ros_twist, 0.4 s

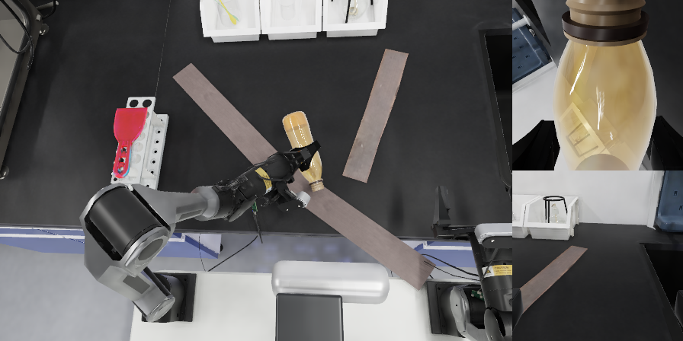R 180 -294 165, 99 3 -14, 3 -100 5, 99. L 304 2 80, 63 -65 -41, 5 57 -82, 50. Camera -20 -9 834, 34 14 -93, 4 -99 -14

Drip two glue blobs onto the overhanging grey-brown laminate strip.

right_twist: {linear: {x: 0.000, y: 0.000, z: 0.000}, angular: {x: 0.00, y: 0.00, z: 0.00}}
right_gripper: {position: 0.099}
left_twist: {linear: {x: -0.004, y: 0.018, z: 0.003}, angular: {x: -0.24, y: 0.26, z: 0.16}}
left_gripper: {position: 0.010}
